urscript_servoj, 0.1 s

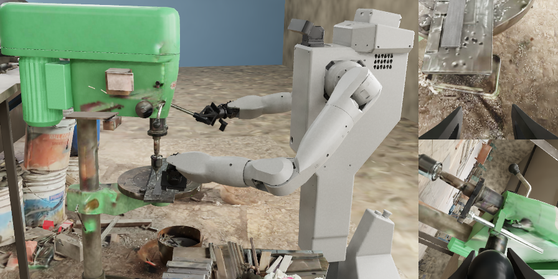R joints 43 -52 -32 111 71 25 -26, 464 -454 378, 83 56 -1, -29 44 85, 30. L joints 47 22 -63 -72 7 17 57, 627 -93 168, 0 -67 -74, -98 14 -12, 48. Camera 780 1739 926, -16 -95 -28, -99 16 0
servoj([0.7570, -0.9118, -0.5503, 1.9354, 1.2384, 0.4422, -0.4475]) # right
rq_move(170) # right
servoj([0.8177, 0.3888, -1.0976, -1.2620, 0.1156, 0.3021, 0.9943]) # left
rq_move(120) # left

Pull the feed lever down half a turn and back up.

servoj([0.7451, -0.8430, -0.6109, 1.9954, 1.0328, 0.5691, -0.3151]) # right
rq_move(187) # right
rq_move(117) # left
